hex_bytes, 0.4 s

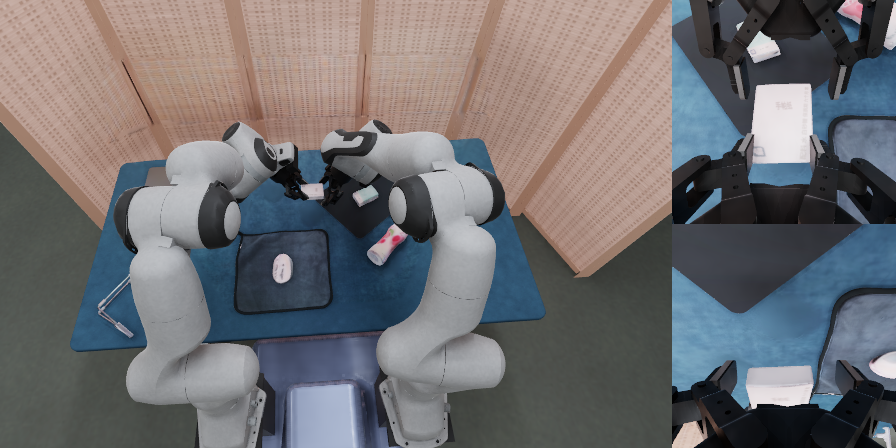R -45 1057 783, -53 85 -6, 8 -2 -100, 85. L -109 1043 785, 54 84 3, 7 -1 -100, 46. Camera 1176, 0 85 53, 100 0 0

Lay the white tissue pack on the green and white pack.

7F97FB7FE80080080001080480380B800800800EDB
